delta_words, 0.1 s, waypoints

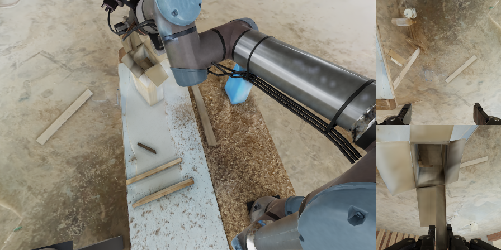R -140 403 526, -48 64 60, -77 0 -63, 18. L -500 340 205, -9 88 47, -98 1 -21, 88. Camera 773, 8 89 44, 100 -9 0

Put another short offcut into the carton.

R left 3 down 47 away 8 tipaway 0 close 18 L open 1
